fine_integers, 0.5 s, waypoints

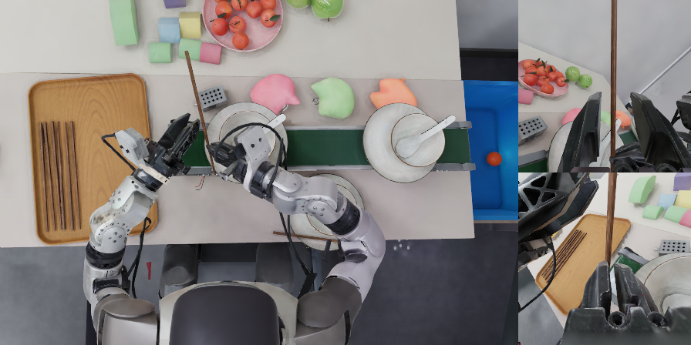R 290 29 207, 49 76 -43, 62 -65 -44, 4. L 328 65 260, 82 -57 5, -46 -62 63, 26. Camera 162 1 934, 12 -8 -99, 0 -100 8
28967,2865,20729,-21048,-5317,-10030,400,32823,6518,26004,17172,707,14394,2569

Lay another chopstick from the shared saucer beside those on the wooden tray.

28972,2878,20722,-21036,-5305,-10027,0,34809,5266,25997,17182,720,14381,2590
